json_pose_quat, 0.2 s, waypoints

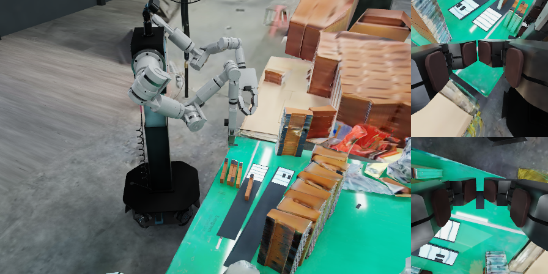R 434 -243 81, 0 0 -100, 16 99 0, 18. L 564 -105 198, 10 -66 -75, -97 -22 6, 13. Base. Camera 149 -1940 1313, 7 82 -56, 100 -8 0
{"right": {"position": [0.434, -0.243, 0.081], "rotation": [0.001, -0.081, -0.997, 0.000], "gripper": 0.018}, "left": {"position": [0.564, -0.105, 0.198], "rotation": [0.243, 0.736, -0.576, 0.260], "gripper": 0.013}, "base": [0.000, 0.000, 0.000]}

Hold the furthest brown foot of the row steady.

{"right": {"position": [0.435, -0.254, 0.087], "rotation": [0.002, -0.055, -0.998, 0.003]}, "left": {"rotation": [0.243, 0.736, -0.576, 0.261], "gripper": 0.012}}
